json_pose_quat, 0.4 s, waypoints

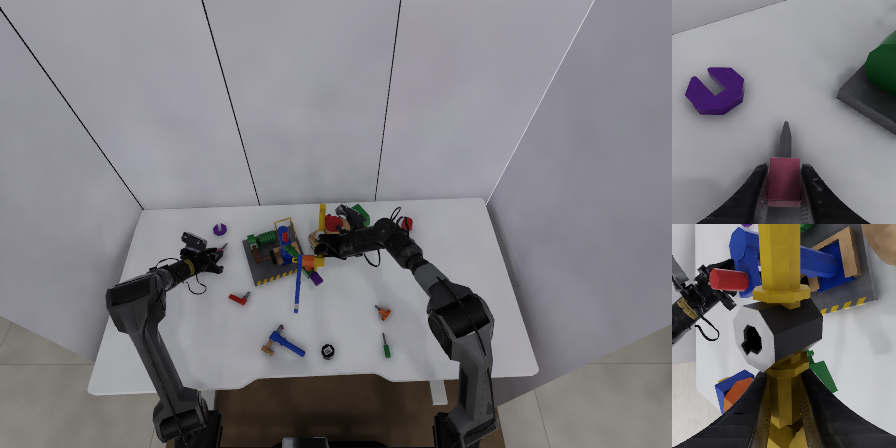R 397 23 201, 16 74 -65, 14 -67 -73, 16. L 488 365 21, 72 -35 -60, -44 -90 0, 17. Camera -105 -28 1071, 56 1 -83, 2 -100 -1
{"right": {"position": [0.397, 0.023, 0.201], "rotation": [0.403, -0.909, -0.030, -0.103], "gripper": 0.016}, "left": {"position": [0.488, 0.365, 0.021], "rotation": [0.100, 0.871, -0.203, 0.436], "gripper": 0.017}}

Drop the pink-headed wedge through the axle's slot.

{"right": {"position": [0.395, 0.022, 0.205], "rotation": [0.403, -0.902, -0.048, -0.145], "gripper": 0.000}, "left": {"position": [0.496, 0.345, 0.070], "rotation": [0.021, 0.847, -0.294, 0.443], "gripper": 0.000}}
